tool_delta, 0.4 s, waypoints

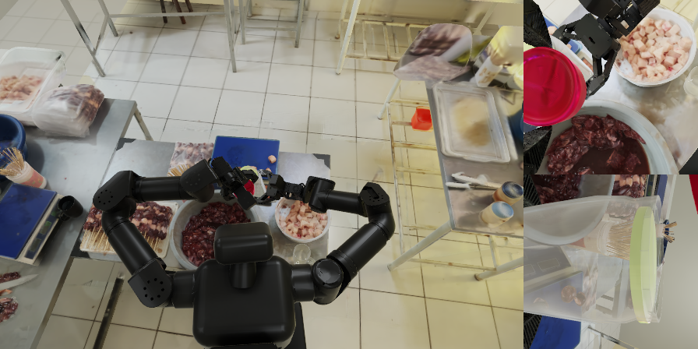R -74 1218 665, -87 34 35, 29 -20 93, 90. L -75 1076 564, 19 95 24, -80 29 -52, 85. Camera 1427, -1 86 51, 100 1 0

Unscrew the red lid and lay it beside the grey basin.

R485515498506507523460 L608542553481508506459
